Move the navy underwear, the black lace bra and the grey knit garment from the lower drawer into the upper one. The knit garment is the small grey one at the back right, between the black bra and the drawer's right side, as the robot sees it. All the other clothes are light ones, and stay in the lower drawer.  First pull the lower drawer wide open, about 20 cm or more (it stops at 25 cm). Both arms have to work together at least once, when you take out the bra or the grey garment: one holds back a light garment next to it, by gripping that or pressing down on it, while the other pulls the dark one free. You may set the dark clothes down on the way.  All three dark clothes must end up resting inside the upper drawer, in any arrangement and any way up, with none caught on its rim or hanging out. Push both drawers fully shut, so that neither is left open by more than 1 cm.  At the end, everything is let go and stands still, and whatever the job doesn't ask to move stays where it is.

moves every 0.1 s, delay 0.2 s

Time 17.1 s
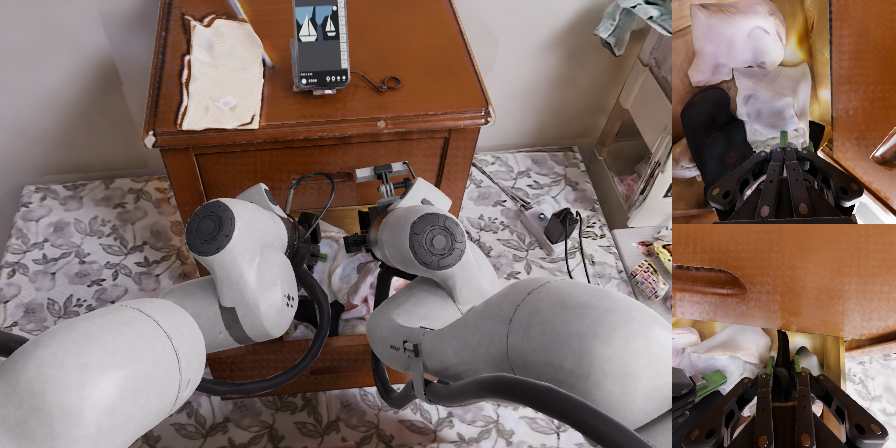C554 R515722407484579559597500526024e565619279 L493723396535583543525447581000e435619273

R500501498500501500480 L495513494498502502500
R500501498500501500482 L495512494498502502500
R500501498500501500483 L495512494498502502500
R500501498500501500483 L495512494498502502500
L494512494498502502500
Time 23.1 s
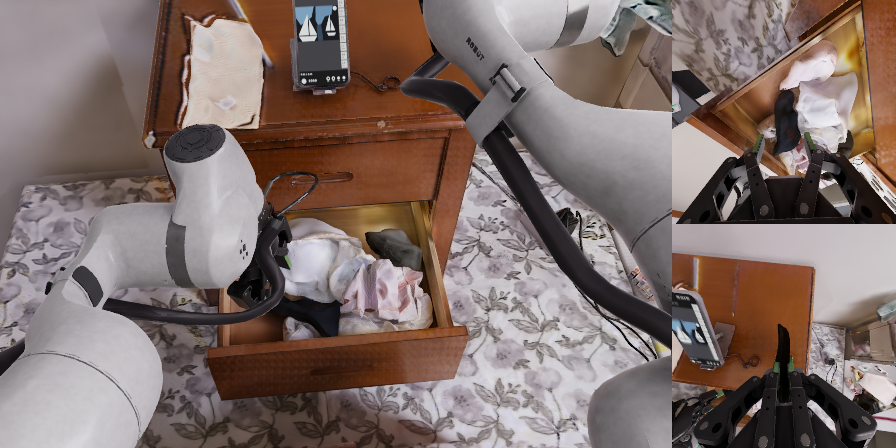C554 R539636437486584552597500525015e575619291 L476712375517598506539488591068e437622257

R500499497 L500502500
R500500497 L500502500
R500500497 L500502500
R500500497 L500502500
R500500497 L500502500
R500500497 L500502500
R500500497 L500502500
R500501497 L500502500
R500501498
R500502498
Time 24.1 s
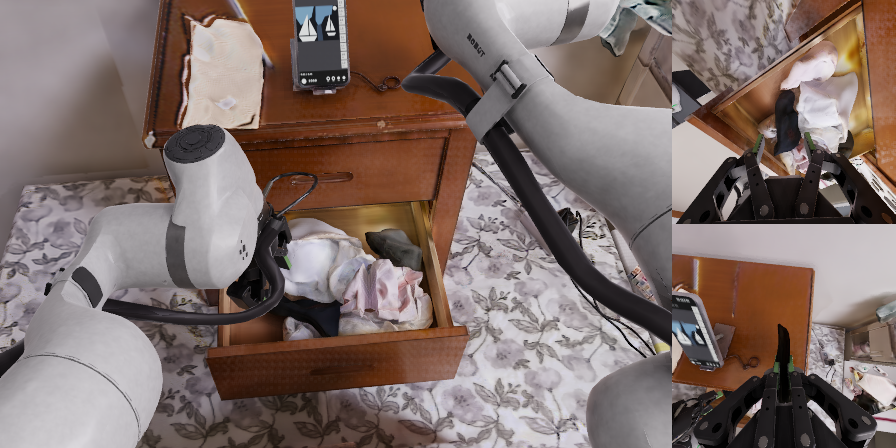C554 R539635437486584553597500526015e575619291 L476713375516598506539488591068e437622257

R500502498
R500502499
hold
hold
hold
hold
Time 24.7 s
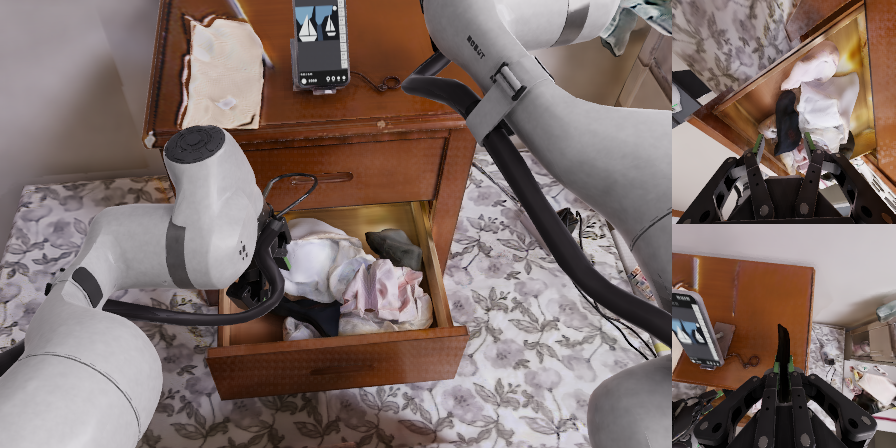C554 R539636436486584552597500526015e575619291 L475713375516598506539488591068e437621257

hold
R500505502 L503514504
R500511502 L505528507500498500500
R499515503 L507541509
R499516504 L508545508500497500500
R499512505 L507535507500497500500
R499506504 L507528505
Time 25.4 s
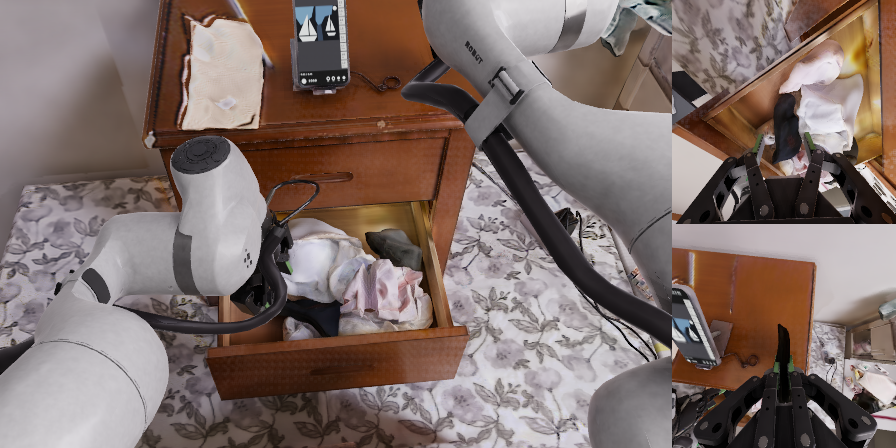C554 R539640436487585551597500525015e575618290 L476722376516599506539488591068e437621261

R499504502 L506523505
R499504502 L505515503
R499504503 L504515502
R499504503 L504514502
R499504502 L504515502
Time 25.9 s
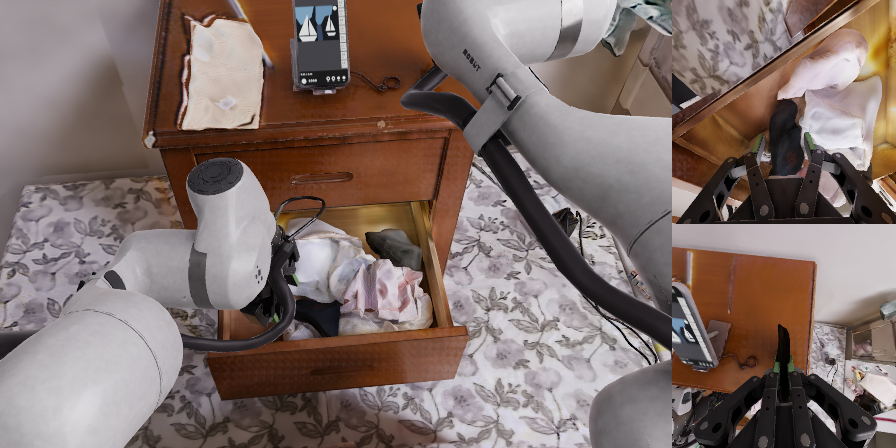C554 R539640436487584553597500525015e575618290 L478731377516599506538489592068e437619268

R500504502 L503511502
R500503501 L503510502
R500503501 L503510502
R500503500 L503511502
R500503500 L503512501
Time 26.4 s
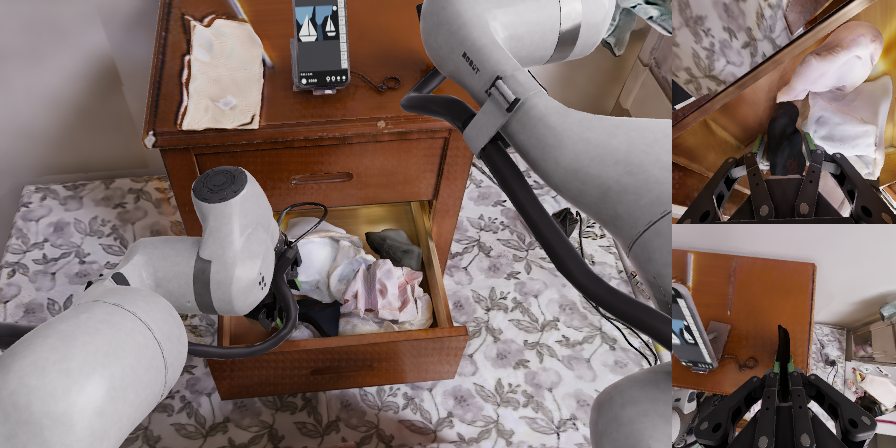C554 R539640437486584553597500525015e575618289 L479734378516599506538488592068e437619271

R500503500 L503512501
R500503500499500500532 L503508501500498500460
R500502500499500500532 L502505501500498500460
R500502500499500500531 L502503502500498500460
R500501500499500500522 L502502501501498500460
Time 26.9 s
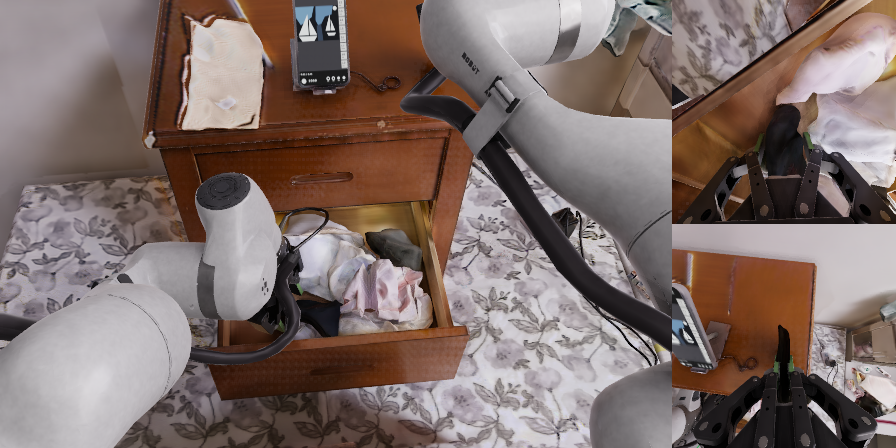C554 R539641437486584553597500525029e575618290 L479737378516599506538489592052e437619273

R500500500499500500513 L502502500500498500460
R499495501 L502502500500498500460
R498490501 L502502500500499500460
R498489500 L502501500
R498490500 L502501500
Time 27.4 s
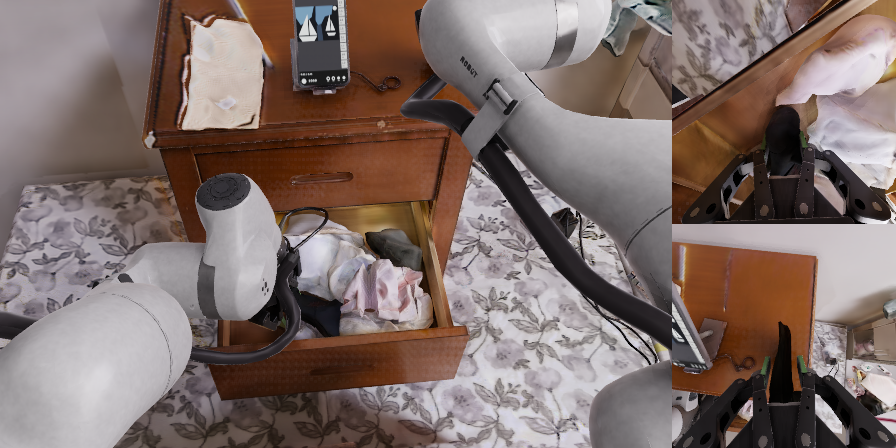C554 R539644437487585552597500525047e575618290 L479737378516599506537488592050e437619273

R498493500
R499496499
hold
hold
hold
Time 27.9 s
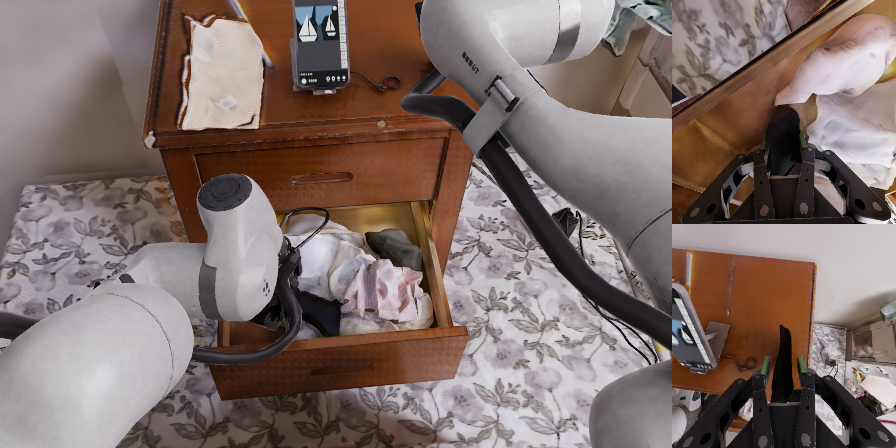C554 R539641437487584553597500525047e575618290 L479737378516599506537488592050e437619273

hold
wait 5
R501487496 L499490499
R502473491 L498478499
R503468478 L495464499
R503468467 L492450498
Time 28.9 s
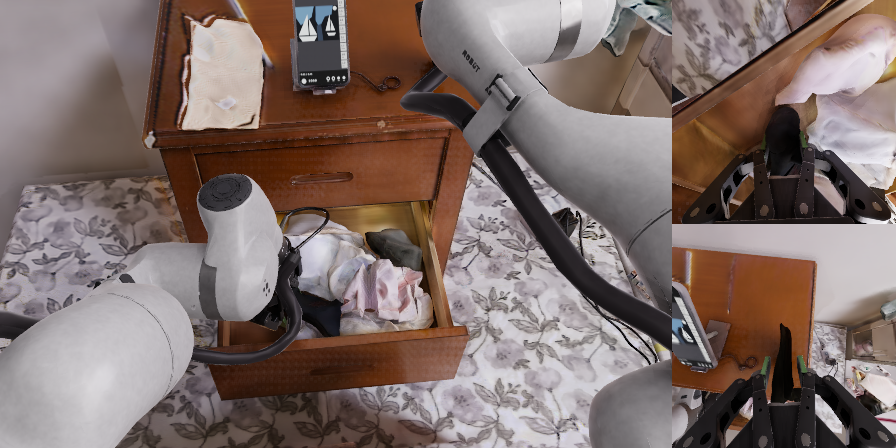C554 R539638435486584552597500525047e575618288 L480737378516599506537488592050e437619272

R504481448 L486432498
R505493432 L480419497
R506505420 L473415495
R508514413 L467417494
R508527420 L453435492502502502490
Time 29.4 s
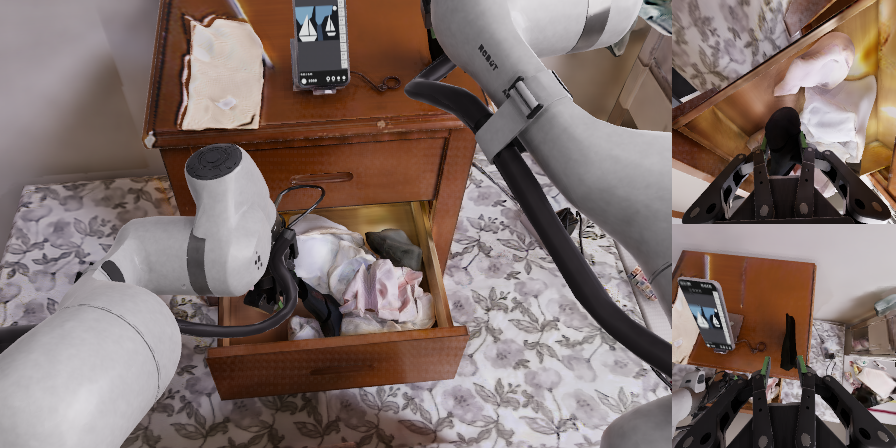C554 R538630421485584552596501526047e576619279 L478720379518598505535489593049e437620266

R507537429501503500500 L441452492501502502490
R503554448501504500505 L428471491
R499566465501506501505 L420482491
R495576481502506501508 L417490489
R493581489502506501500 L416493487
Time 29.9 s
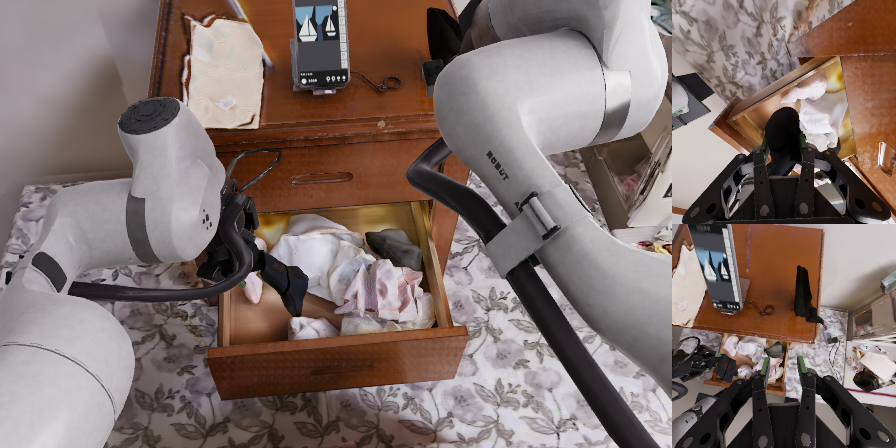C554 R536644398488586550597500524052e577621257 L456705380518598506535488593049e436621257

R493582493502506501507 L418494485501503502490
R493581494502506501500 L419494484501503502490
R493579494503507501508 L427499484501503501490
R493577494503507501500 L433505484
R494576494503507501507e497501498 L446518486
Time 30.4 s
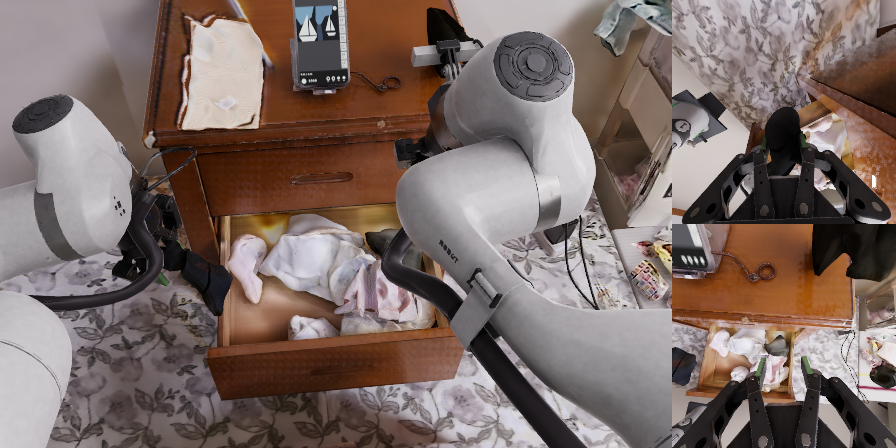C554 R532671397491587548598500519060e575623253 L430707380517598506534488593049e434621258

R494576496502506500500e495498505 L455529489
R493576498502506500506 L469544493501503502490
R492576499502505500500 L478555495501503502490
R496554501503504499500 L486563495501503502490
R500531502504502499500 L491567495
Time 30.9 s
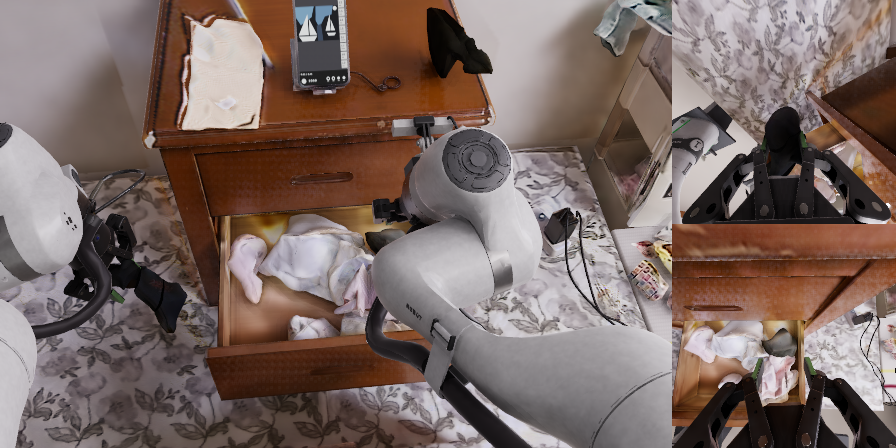C554 R527700395493588547599501512070e573622255 L416720378517598506535489593049e432620263

R503510503504501499500 L494569496
R504499503505501499500 L498569498
R504497502505501499500 L500569500
R504497501504500499500 L501569501
R504499500503500499500 L501569502
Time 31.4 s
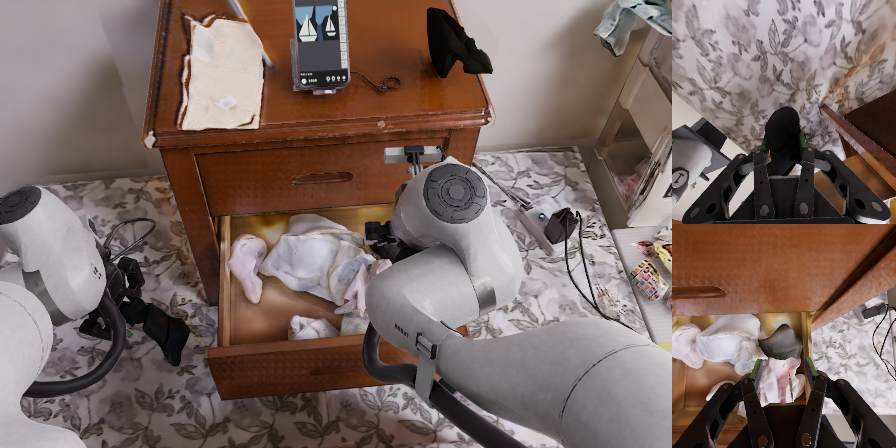C554 R526708396494588547600501510070e571621259 L413748376516599505535490593049e428618277

R504500498 L500570503
R503499498 L500557504
R503499498 L499544504
R501498498 L498531506
L498521509
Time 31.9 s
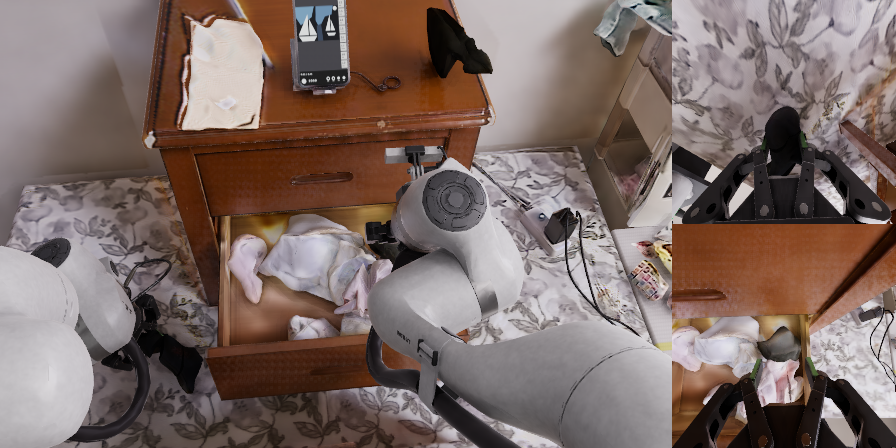C554 R527708396495587549600500510070e571621259 L414774374516599505535490593049e422621298

L498510511503502500490
L498502511503502500490
L499496510502502500490
L498494510502502500490
L499494509502502500490
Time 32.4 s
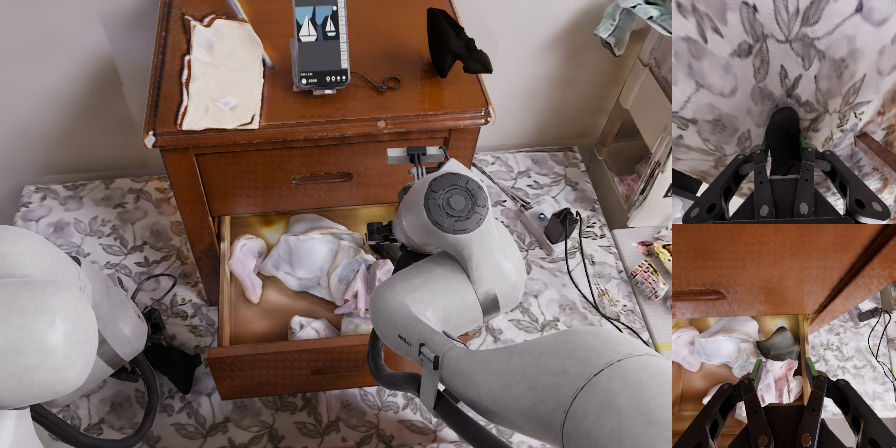C554 R527707396495587550600500510070e571622258 L413780375516599505535490593049e420623308

L499495507
L498496504
L498497501
L498498499
L499498498
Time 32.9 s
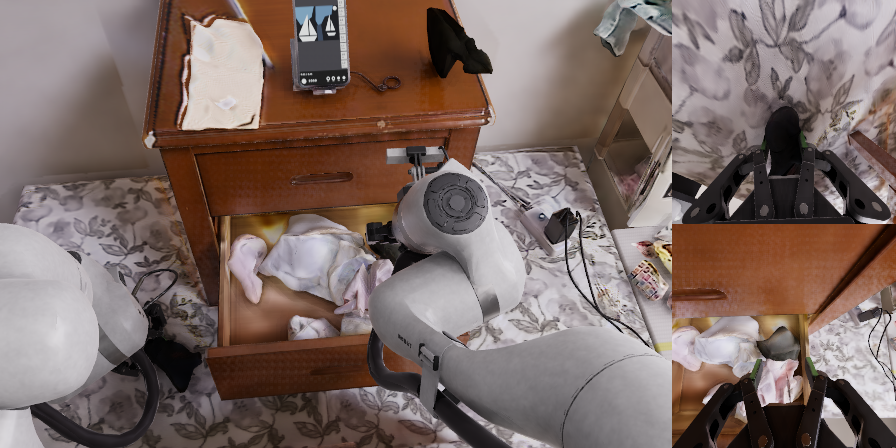C554 R527707395495587550600500510070e571622258 L413779377516599506537488592049e420623308

L500498498
L501498498
L501498499
L502498499
L502498499
L501498499
L501498499
L501498499
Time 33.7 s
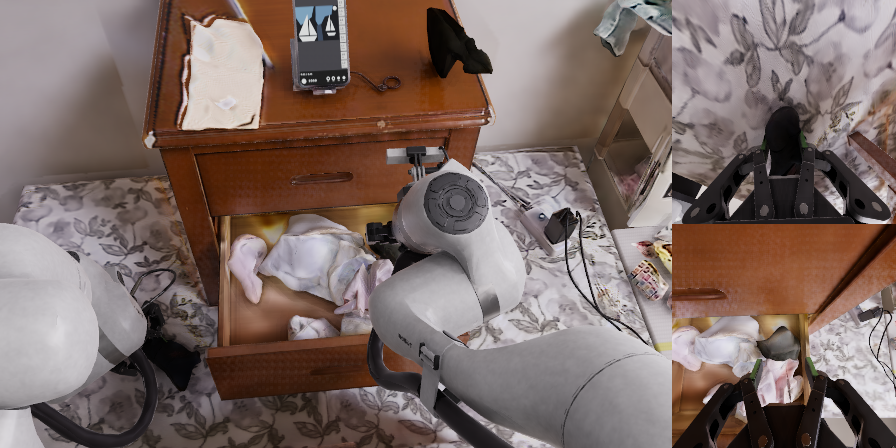C554 R527707395495587550600500510070e571622258 L413779377516599506537488592049e420623307

hold
hold
hold
hold
hold
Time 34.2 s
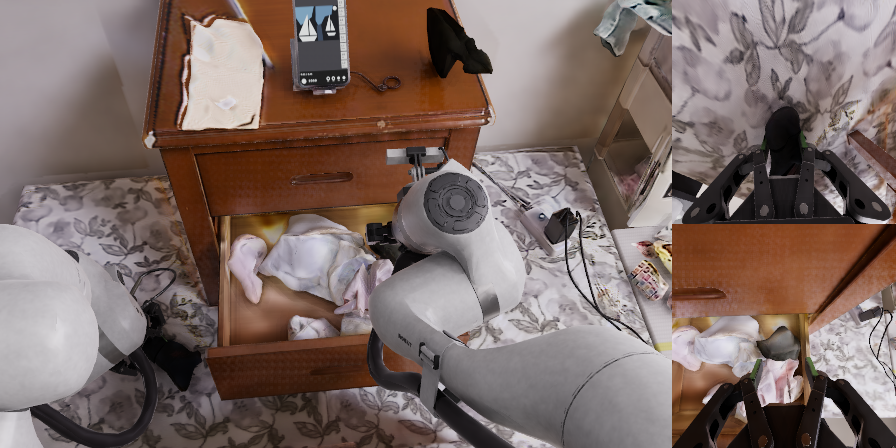C554 R527707395495587550600500510070e571621259 L413779377516598506537488592049e420623307

hold
R500516507 L500501499500500500520
R499531514 L500501499500500500520
R499545520 L500501499500500500520
R498554525 L500501499500500500514
R498549522 L498491497500500500505
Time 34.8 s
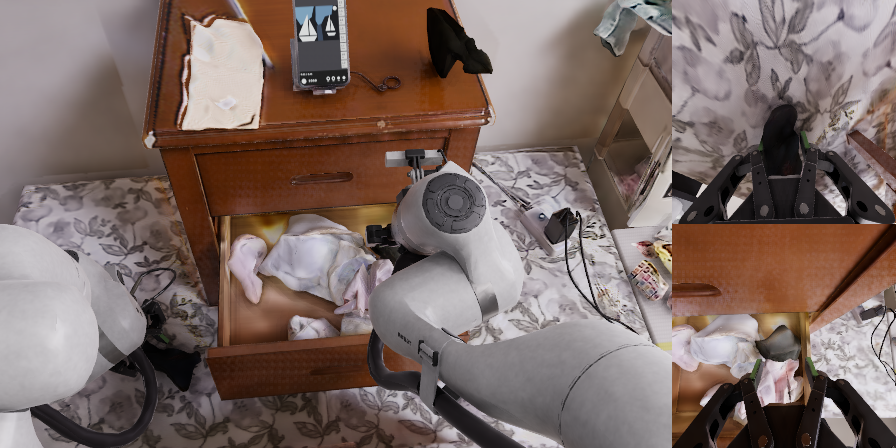C554 R527712397495587548600500510070e570621263 L413779377516598506537488592065e420623306

R497540518 L496480496
R496529514 L494470495
R496522511503500501500 L492463494
R495519510503500501500 L493454491
R496519510503500501500 L495448488
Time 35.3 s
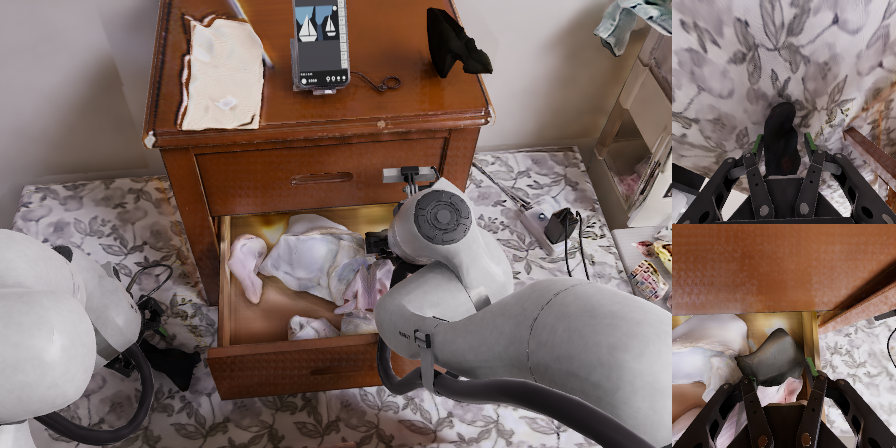C554 R527728402496588547600499509070e568619277 L413773377518598506537488592070e421621300

R496513508503499502500 L495442486
R496508506502499502500 L495439484
R496503505502499502460 L494456486
R497501503502499501460 L493474489500499503500
R497501503502499501460 L493491491500499503500
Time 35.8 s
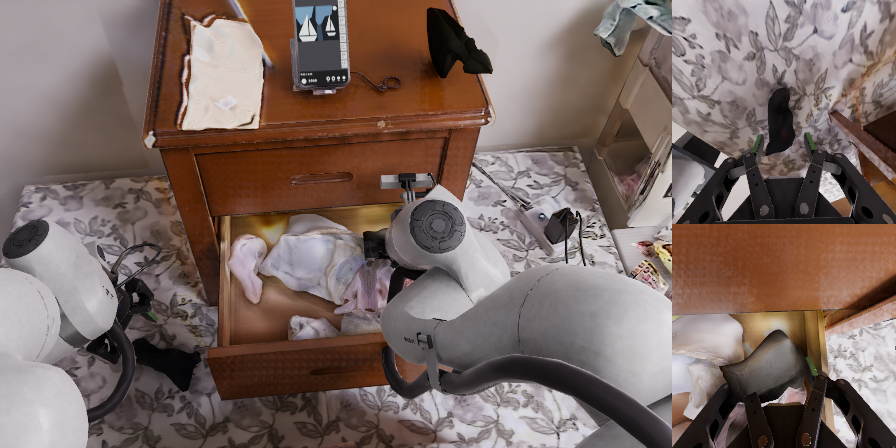C554 R527732404496588548600499509068e567619282 L413754375519598506537487592070e425618283

R497501503502499501460 L493501493499499503500
R498502502502500501460 L493503495498499502500
R498502501501500501460 L493503498498499502500
R499502499501500501460 L494501500
R500502498 L496501501
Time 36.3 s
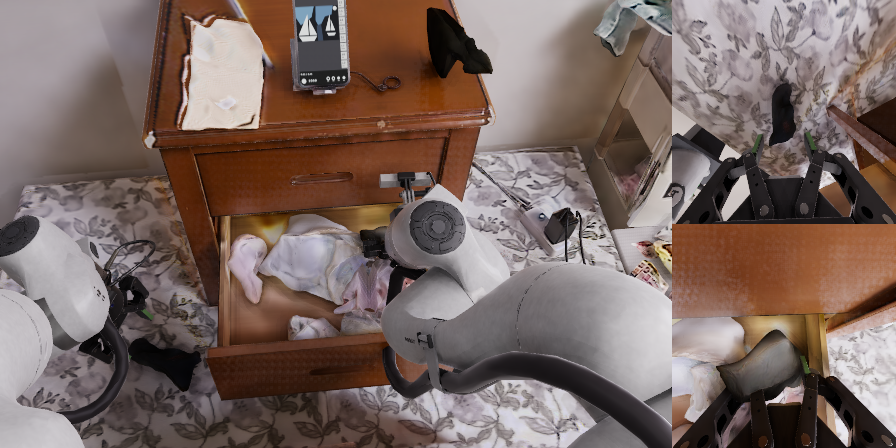C554 R527732405495587550600500510054e567619283 L412751372518598507537487592070e427618276

R500502498 L498501501
R501502498
R501502497 L500501502
R501502497 L501501502
R501501498 L501501502
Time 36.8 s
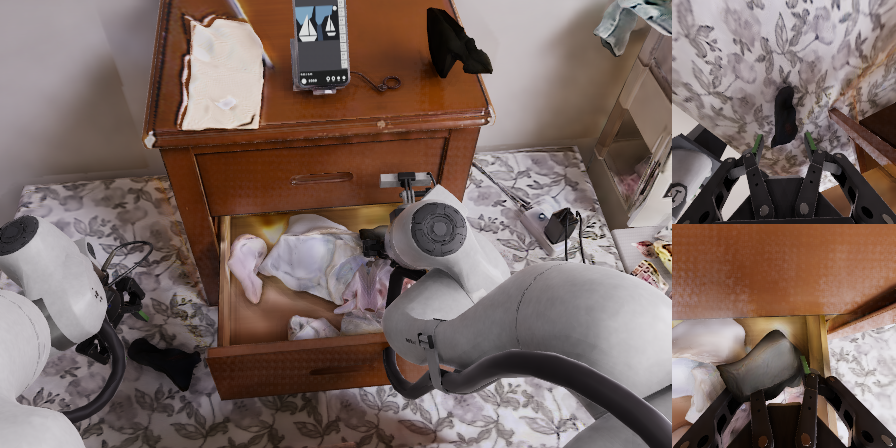C554 R526732406495586550600501510054e566619283 L411751372516598506536488592070e427618276

R501501498 L501500502
R501501498 L500500503
R501501498 L500499503
R501501498 L500499502
R501501498
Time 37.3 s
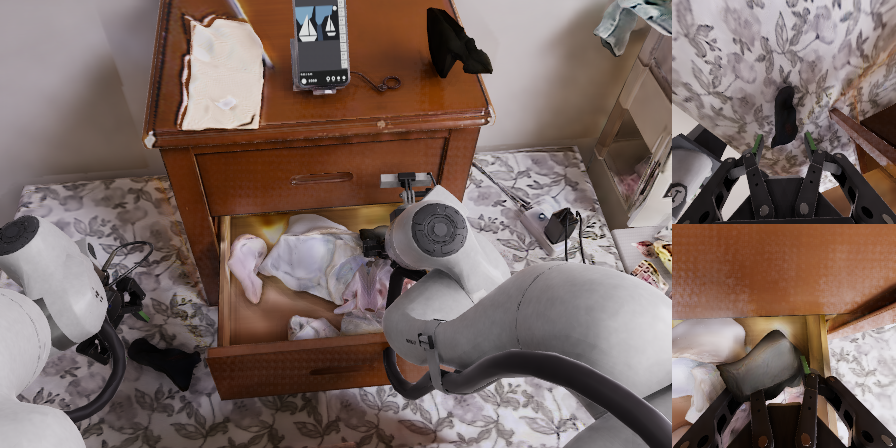C554 R526732406495586550600501510054e566619283 L411752372517598506536488592070e427618276

R501501498
R501501498
R501501498
R501501498
R500501498
R501501498
R500494496 L508488495502498501500
R500488494 L516476490503496501500
R500481493 L522464486504495502500
R501481495 L519467485505495502500
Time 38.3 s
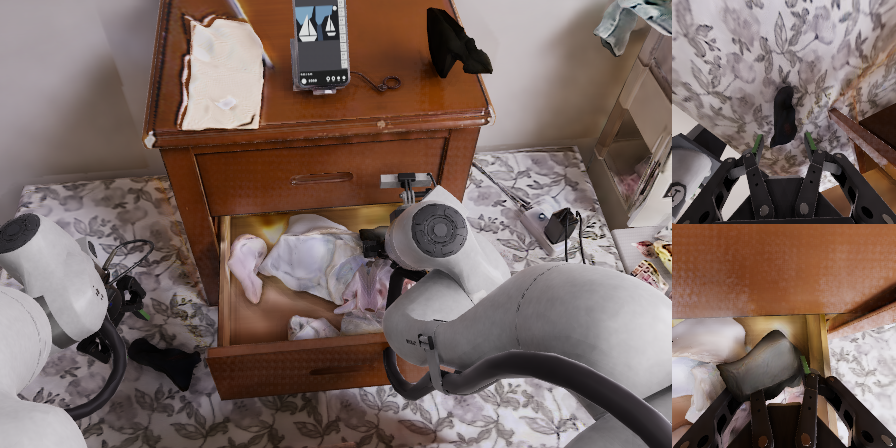C554 R526732405494586550600501510054e567619282 L412750373517598506535489593070e428618273

R502469496 L525458477506494502500
R502457498 L531451471507492502500
R504438497 L538442467508490502500
R504423494502498498490 L542436466510489503500
R504412491 L545436465511489503500
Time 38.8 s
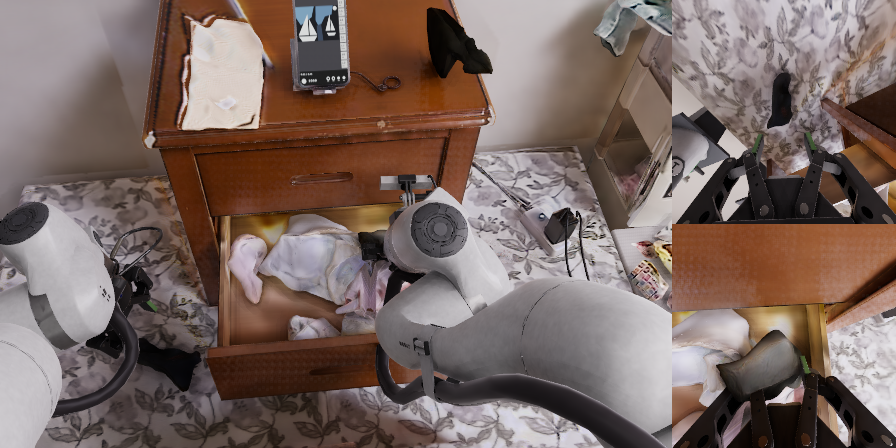C554 R526727401495587548600502508054e568619275 L421735368514599509528487595070e434623255

R501429493 L533456472510492501500
R501428492 L534460472510492501500
R502434493 L534473474509492500500
R503434494499498501490 L539479475508492499500
R502433494 L541483477508493499500
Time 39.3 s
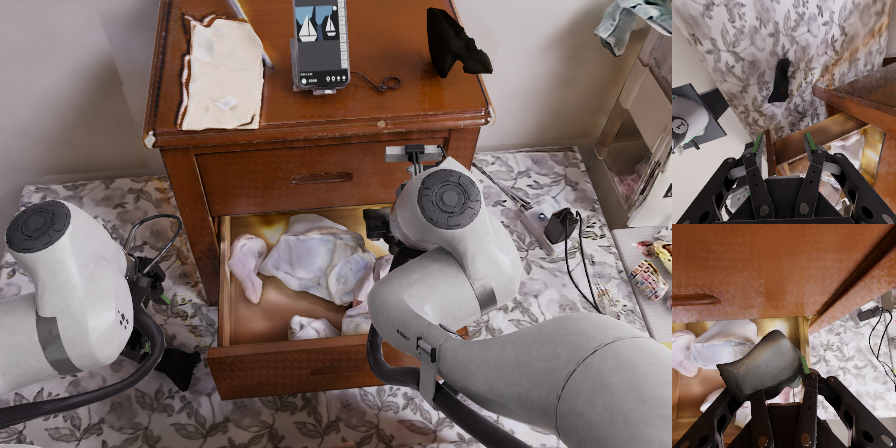C554 R527705397497587549600499507054e571621259 L433715359508598519517480597070e442638228

R502433494498497501490 L543492477508493499506e501552454
R502434493497496501490 L545498477508493499506e499553457
R502435493497496501490 L545504477508493500505
R502436493497496501490 L545507477508494500505
R502436493496496501490 L545509477508494500505
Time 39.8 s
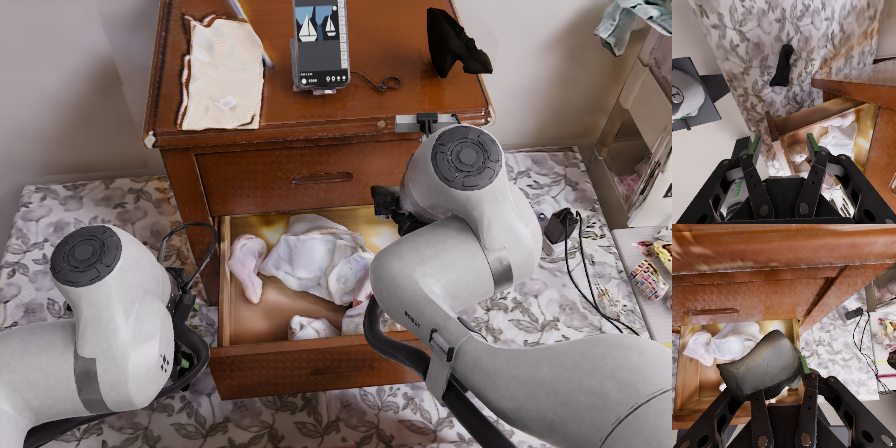C554 R530687393498588547600499506054e573624252 L448711351504597524508475597076e443652215

R501437493496496501490 L545510478508494499500
R500448496497496502490 L533509483507495498500
R499449496497496502490 L532509484507495498500e487538478
R500448495497495502490 L534509484507495498500e487536481
R501443494496495501490 L539510482507495499500
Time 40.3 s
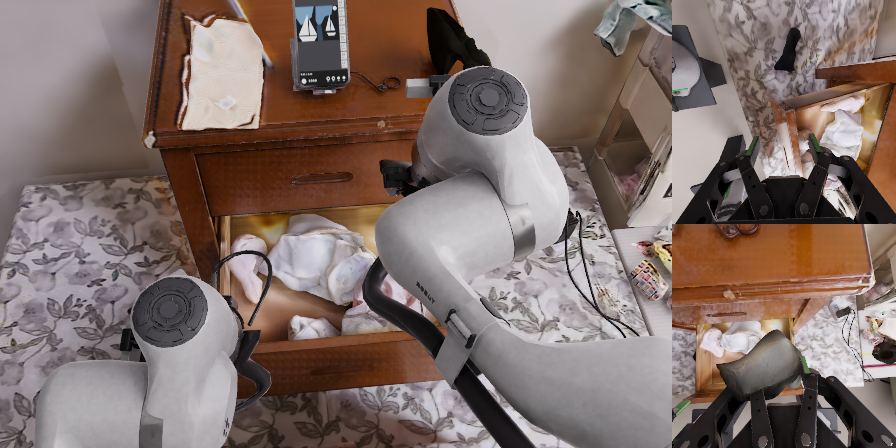C554 R532672390499590544600499506053e575624249 L463714343500596530501470596081e440664206

R500450496497495502490 L531506486507496499500
R499462499498495502490 L534505485507496498509
R497474502499495502490 L538505485507495498509
R497482503499496502490 L544507484507495498506
R496485504499496502490 L545514489508497499500
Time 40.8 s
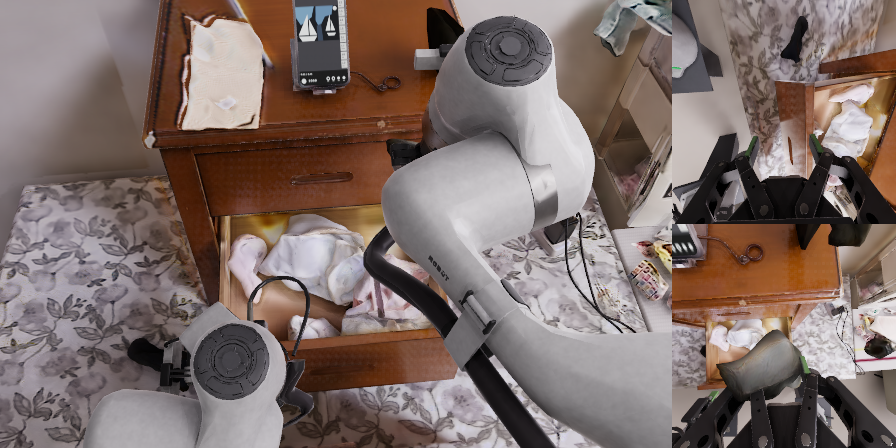C554 R533661387499591541600499506053e575624249 L475718338496594534495465594091e438671203

R496485504499496502490 L544520495510498499500
R496484504499496502490 L537520501510500498500
R497485504499496501490 L535523509512500498500e500506498
R498489504 L534524512512501497500e503504499
R499494503 L533524512511502497500
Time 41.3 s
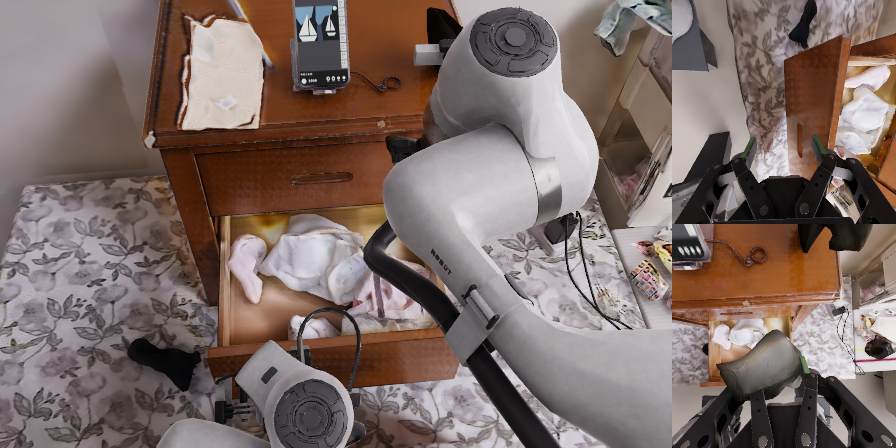C554 R532658387497591541600500508053e575624250 L488727334492591541492458591090e438676201

R500499502 L524515514510502497500
L516506518508502497500
L509498521508501496500
L507496523507501496500
L506495523507501497500
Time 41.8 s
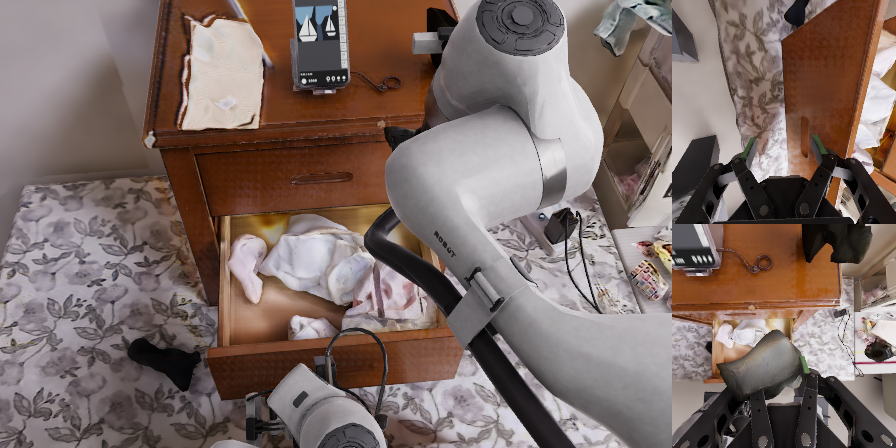C554 R532657388496592540599500510053e575623252 L495734338491586550492449586090e441678201

L505496523507502497500
L504496533509503497500
L503496544511503498500e534501511
L502495540510503498500e531502510
L499494547510503499500
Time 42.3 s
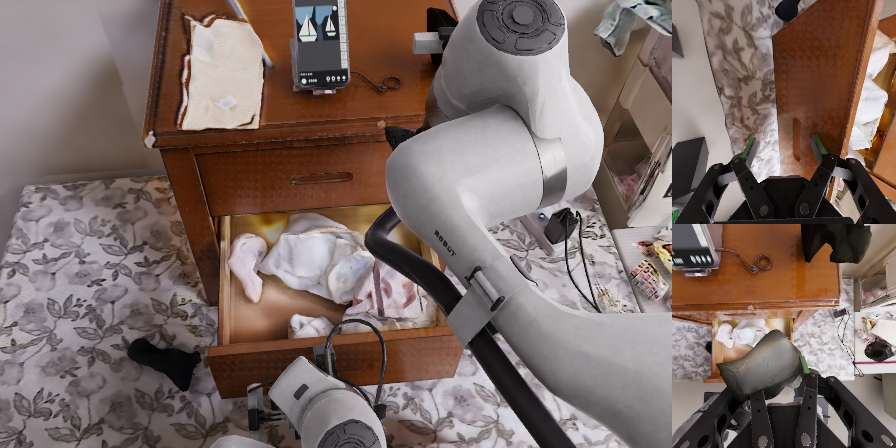C554 R532657388496592540599500510053e575623252 L495735344492583555491445583090e447678203

L498492552510503499500
L497492557510503499500
L499491547509502499500
L498491548509502499500
L498490550510502499500
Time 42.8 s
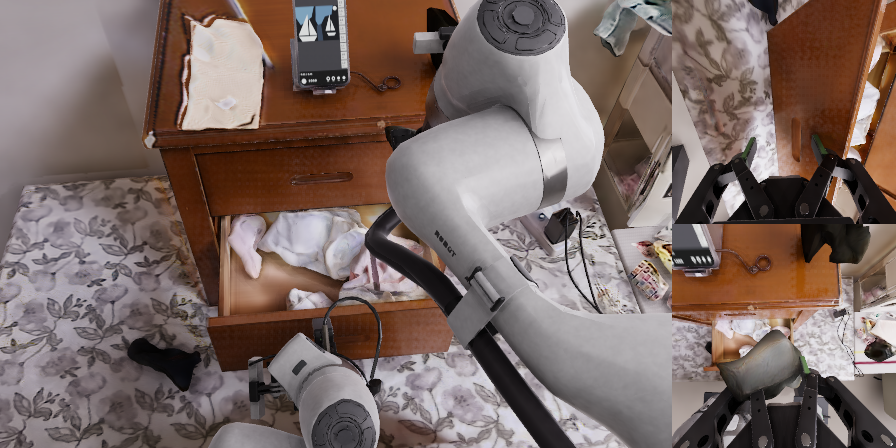C554 R532656388496592540600500510053e575623252 L494736359491579561492439579090e459677208

L498490555511503499500
L499490545509503499500
L498489547509502500500e536494532
L498489550510502500500e536494536
L497489555511502500500
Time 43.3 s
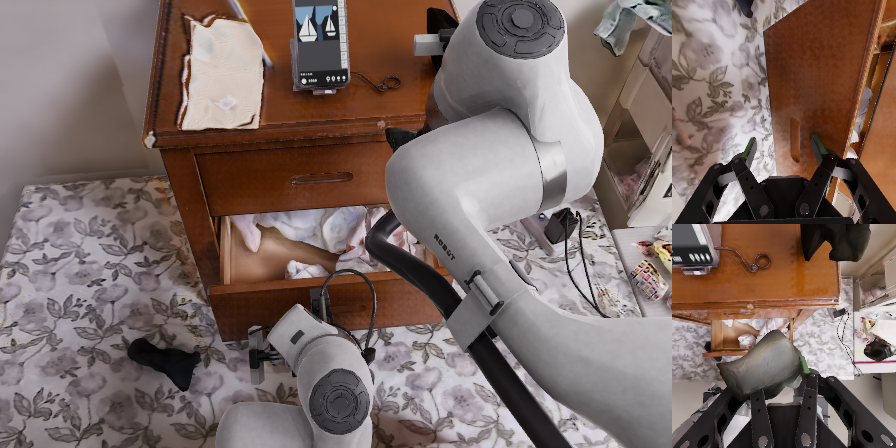C554 R532657388496592540600500510053e575623251 L492737373491575565493434575090e473675218

L498489545510502500500
L497488547510502500500
L497487549511502500500
L496487550512502500500
L496486545511501500500
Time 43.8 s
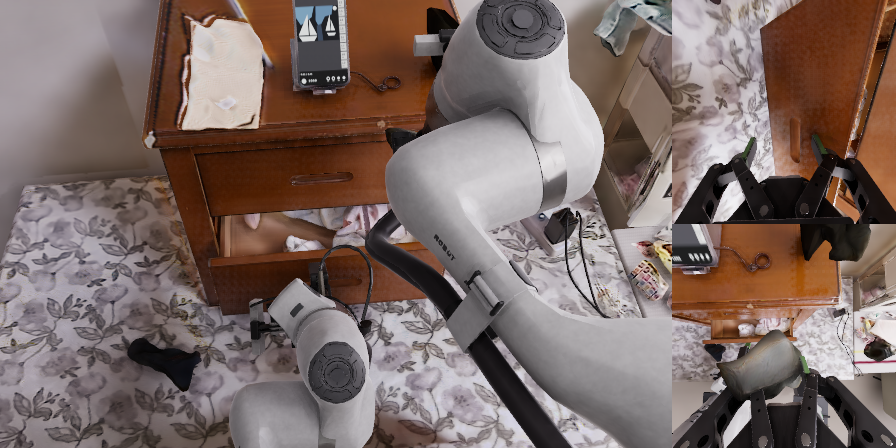C554 R532657388496592540600500510053e575623251 L492738387491571570493430571090e485674230

L496485541509501500500
L497485536507501500500
L497484531506501500500
L497484525506501500500
L497484522506501501500
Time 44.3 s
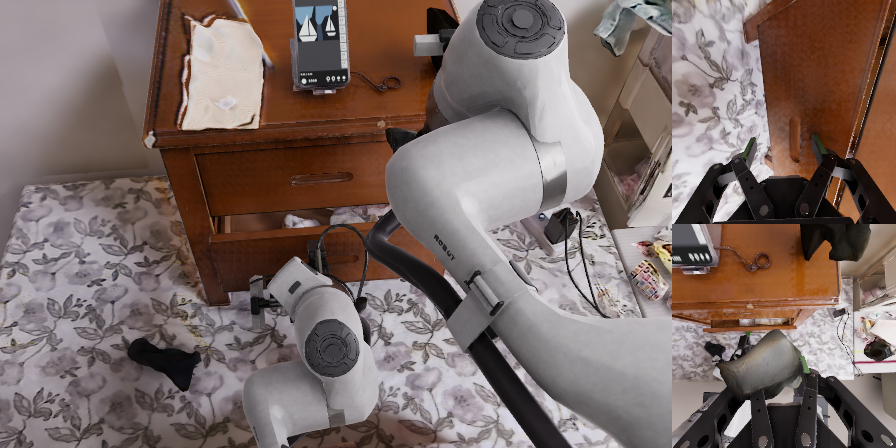C554 R532657388496592540600500510053e575623251 L491739399492568572493427568090e492674241

L498484520506501501500
L498484518507501501500
L497483518507501500500
L496482518507501500500
L496481518506501501500
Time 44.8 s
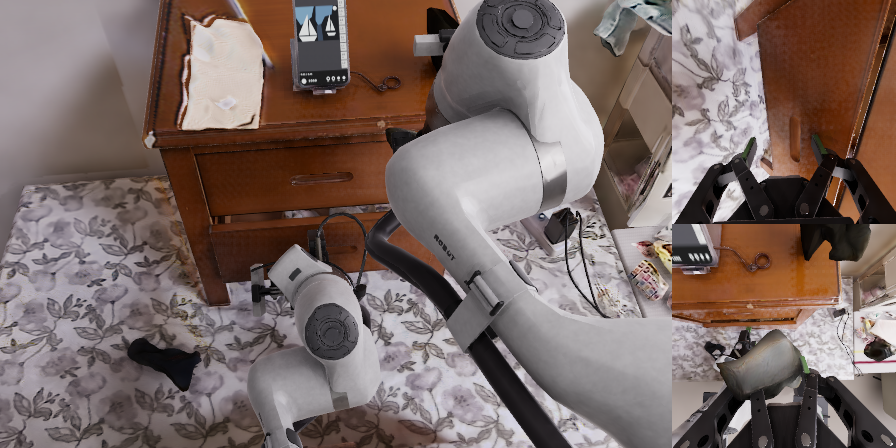C554 R532657388496592540600500510053e575623251 L491739403492568572493427568090e495673246

L496481518506501501500
L496481516506501501500
L496481513506501501500
L496482511506500501500
L496482510506500500500
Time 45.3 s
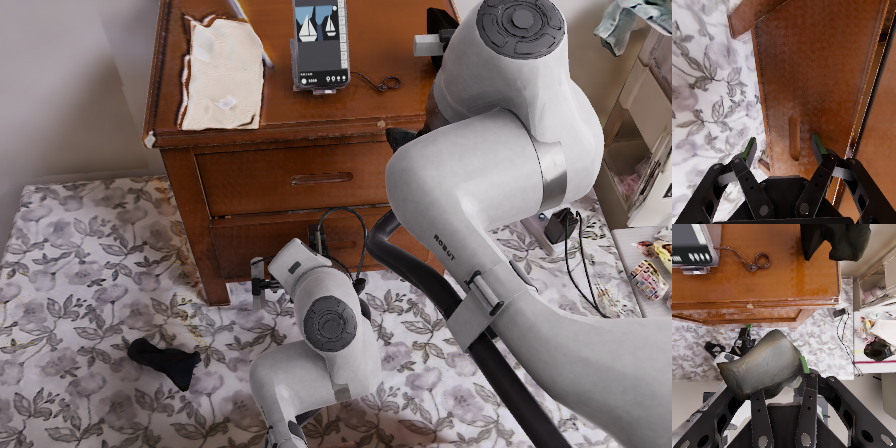C554 R532657388496592540600500510053e575623251 L491739405492568573494427568090e496673248

L496482509506500501500
L496482509506500501500
L496484509506500500500
L496486507505500500500
L496487507505500500500
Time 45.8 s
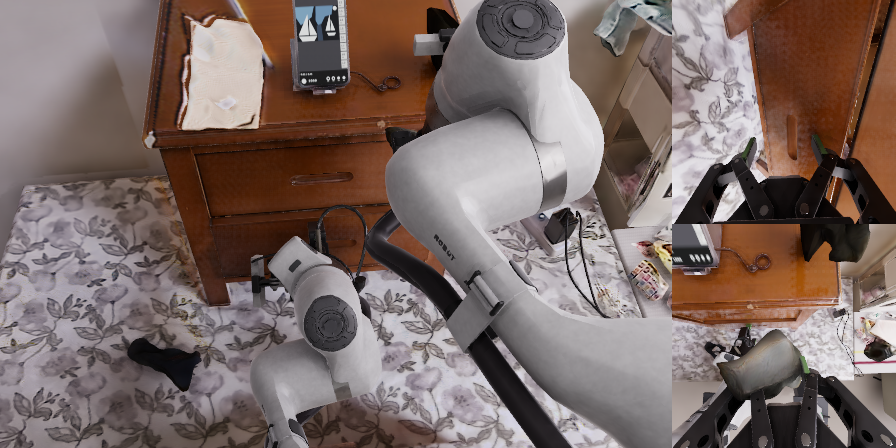C554 R532657388496592540600500510053e575623251 L491738406493567574494426567090e496673248

L496487507504500501500
L495488507504500501500
L495488507504500501500
L495488507504500501500
L495488507504500501500
L495488507504500501500
L495488507504500501500
L495488507504500501500
L495488507504500501500
L495488507504500501500
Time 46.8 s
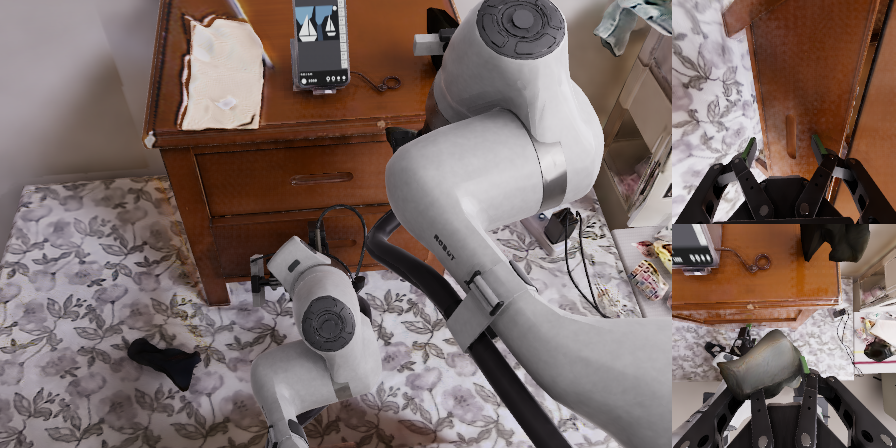C554 R532657388496592540600500510053e575623251 L491737406493567574494426567090e495672247

L499475493507499501500
L504462478509499502500
L507443479512499502500
L507433481513499502500
L504426488515499502500
L501424495515498502500
L496445497512497502500
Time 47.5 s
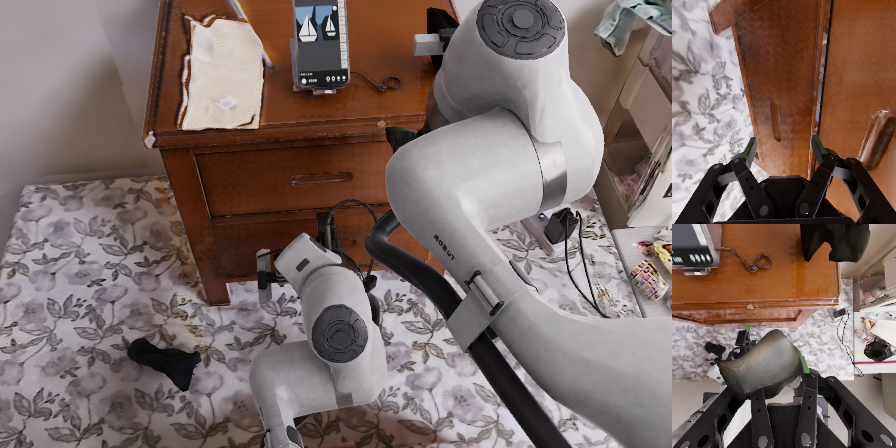C554 R532657388496592540600500510053e575623251 L496720403494559581495419559090e492672241

L494466496508497502500
L494485494505497501500
L494492494503498501500
L495494493502498501500
L495495493
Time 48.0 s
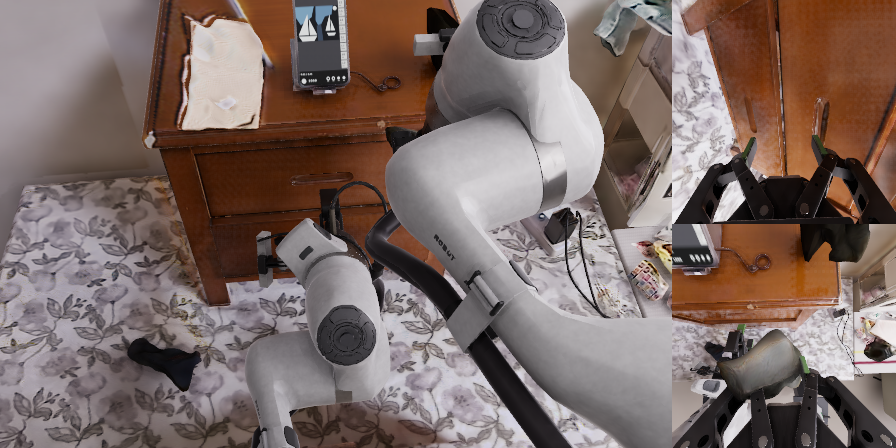C554 R532657388496592540600500510053e575623251 L497708404493552585496414551090e490674237

L495496493
L496497493
L497499495
L498500497
hold
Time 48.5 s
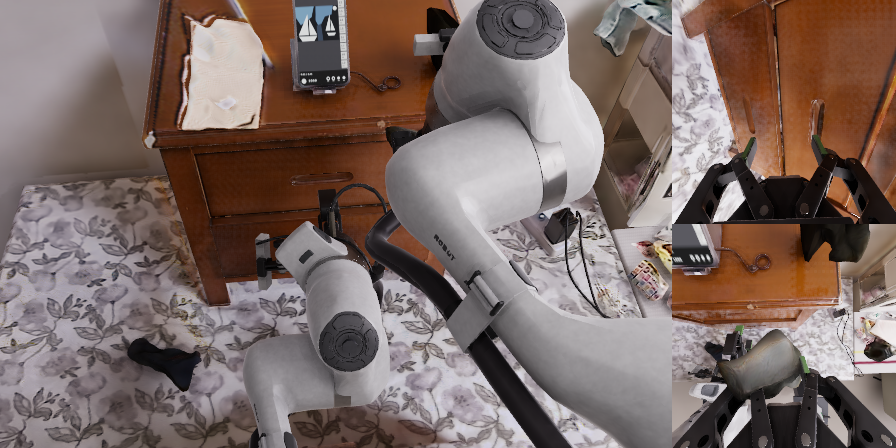C554 R532657388496592540600500510053e575623251 L495706403492550586496413549090e490676235

hold
L500501502
L501501502
L501501502
L501501502
L501501502
L501501502
L501501502
L501501502
L500502511
L499504519
L499505527
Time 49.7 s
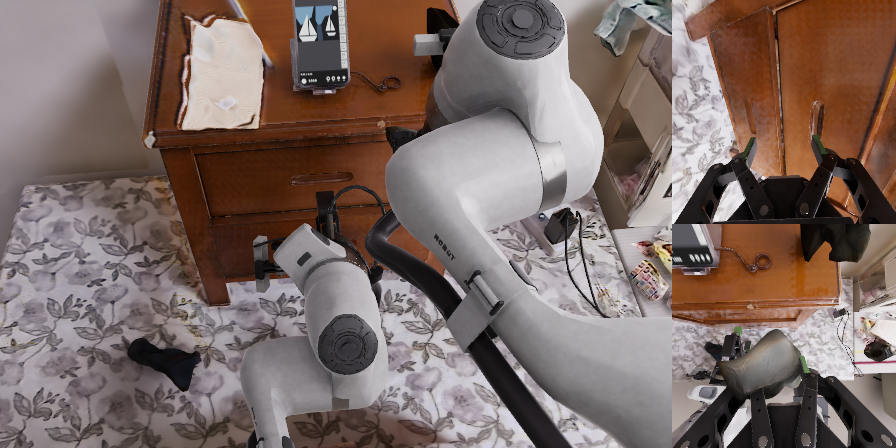C554 R532657388496592540600500510053e575623251 L495706402491550586495413550090e490677236

L500506532
L502504530
L504502526
L505501521502502499500
L506501516503502499500
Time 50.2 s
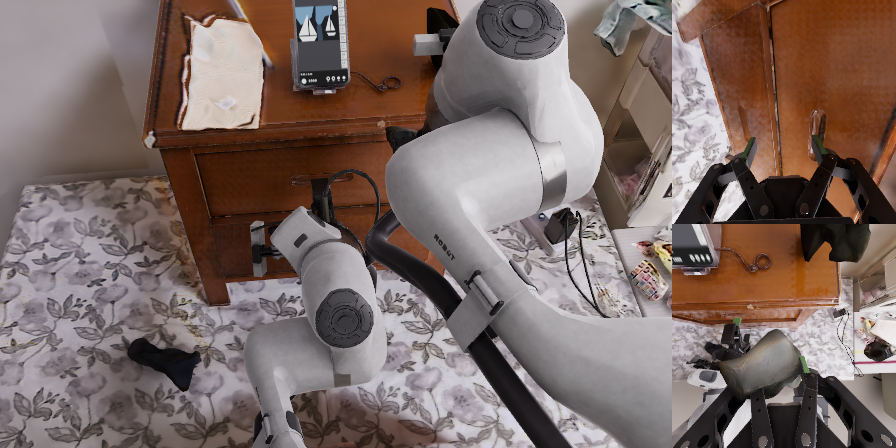C554 R532657388496592540600500510053e575623251 L492708411489552585495415552090e494675243

L506503512503502499500
L506505510503502500500
L505506508503502500500
L504507506503502500500
L504508505
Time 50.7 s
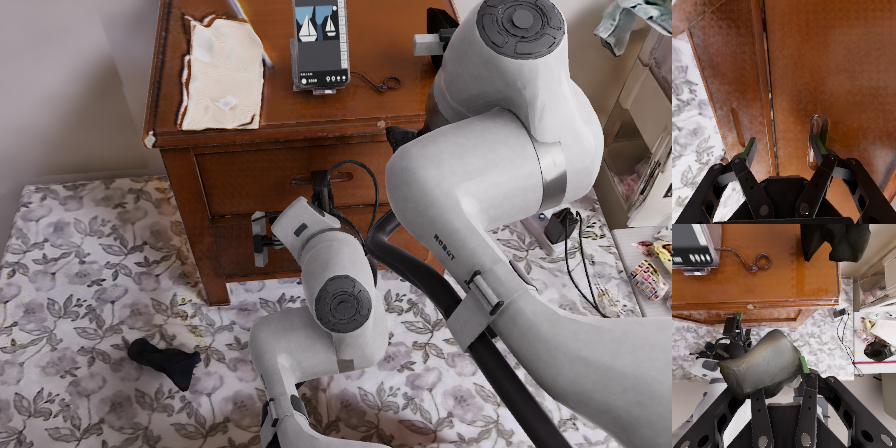C554 R532657388496592540600500510053e575623251 L493710415490552585495414551090e496673248

L504508505
L504511504
L504514503
L504513503
L504513503
